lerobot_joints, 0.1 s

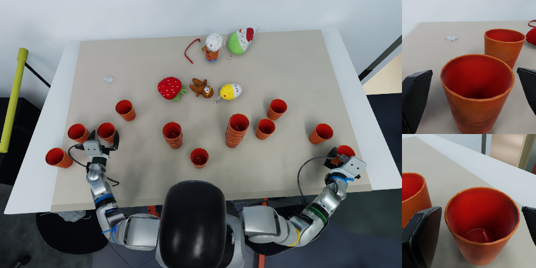R joints 2 -44 -43 26 40 12 16, 194 -541 77, 75 -61 -26, -63 -78 -1, 81. L joints -4 42 25 23 -33 -6 -26, 360 336 78, 99 -8 -9, -8 -100 1, 81. Camera 2 1 872, 38 -3 -93, -9 -100 0
{"right_j1.pos": 2.0, "right_j2.pos": -43.7, "right_j3.pos": -42.7, "right_j4.pos": 26.2, "right_j5.pos": 39.8, "right_j6.pos": 12.0, "right_j7.pos": 16.4, "right_grip.pos": 98, "left_j1.pos": -4.0, "left_j2.pos": 42.2, "left_j3.pos": 24.8, "left_j4.pos": 23.1, "left_j5.pos": -33.1, "left_j6.pos": -5.7, "left_j7.pos": -26.4, "left_grip.pos": 99}

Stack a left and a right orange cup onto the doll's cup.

{"right_j1.pos": -2.5, "right_j2.pos": -45.2, "right_j3.pos": -40.7, "right_j4.pos": 35.5, "right_j5.pos": 37.0, "right_j6.pos": 7.7, "right_j7.pos": 19.7, "right_grip.pos": 99, "left_j1.pos": -8.2, "left_j2.pos": 41.4, "left_j3.pos": 23.0, "left_j4.pos": 30.5, "left_j5.pos": -30.7, "left_j6.pos": -9.5, "left_j7.pos": -28.0, "left_grip.pos": 100}
